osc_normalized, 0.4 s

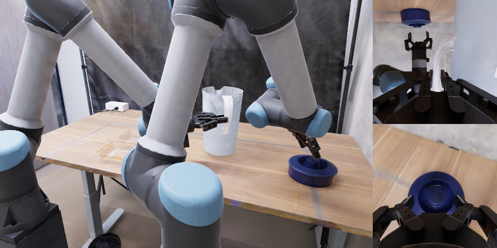R 527 -510 98, 19 -46 -87, -92 -39 0, 85. L 489 -199 194, 40 -91 10, 91 40 7, 17. Camera -367 -376 486, 88 33 -34, 35 -94 0

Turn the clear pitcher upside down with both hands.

[0.082, 0.126, 0.152, 0.398, 0.166, 0.005, -1.00, 0.000, 0.000, 0.000, 0.000, 0.000, 0.000, 1.00]
